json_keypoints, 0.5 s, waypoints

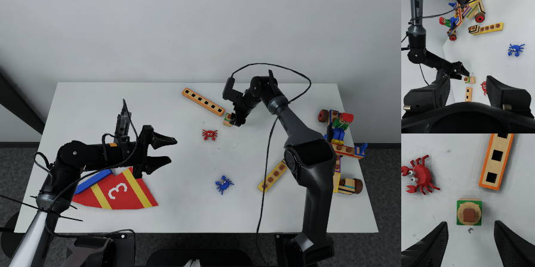R 456 -120 66, 8 25 -96, 95 -32 0, 53. L 230 92 282, 29 -81 -52, -58 28 -77, 53. Camera -4 14 884, 42 -1 -91, 1 -100 1
{"right": {"points": [445.7, -150.4, 181.6, 421.3, -108.8, 65.9, 490.3, -131.9, 65.9]}, "left": {"points": [194.8, 188.3, 344.1, 208.8, 101.9, 254.3, 250.7, 81.4, 310.0]}}

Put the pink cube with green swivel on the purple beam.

{"right": {"points": [444.1, -139.5, 142.3, 421.6, -97.0, 26.6, 488.9, -122.8, 26.4]}, "left": {"points": [194.9, 188.2, 344.0, 208.9, 101.8, 254.3, 250.5, 81.4, 309.5]}}
